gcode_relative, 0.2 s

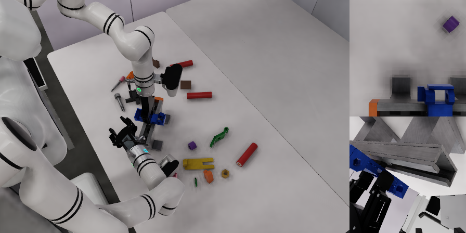R 230 18 118, -2 97 -24, -88 -13 -46, 47. L 341 17 91, 0 0 -100, -69 -73 0, 34. Camera 115 -540 935, 29 50 -82, 86 -51 0

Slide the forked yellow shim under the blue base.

T1 G91 G1 X0.0 Y0.0 Z0.0 A0.0 B0.0 C0.0 S45.2
T2 G91 G1 X0.2 Y0.3 Z-3.3 A0.0 B0.0 C-3.3 S21.4
